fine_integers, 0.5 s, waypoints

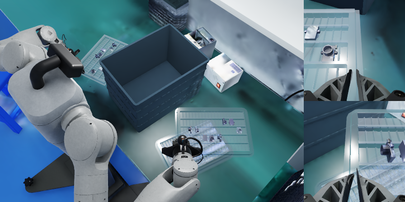R 297 -301 170, 54 56 -63, 73 -68 3, 9. L 225 350 49, 24 -67 -71, -94 -34 -1, 10. Camera -59 -522 1135, 35 38 -86, 75 -67 0
29659,-30084,16972,-23538,-10454,-11433,934,22469,35016,4913,20884,-14750,8709,1029

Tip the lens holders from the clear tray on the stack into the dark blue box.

38680,-23740,27318,-22476,-8412,-14029,0,22492,34990,4934,20862,-14757,8732,0
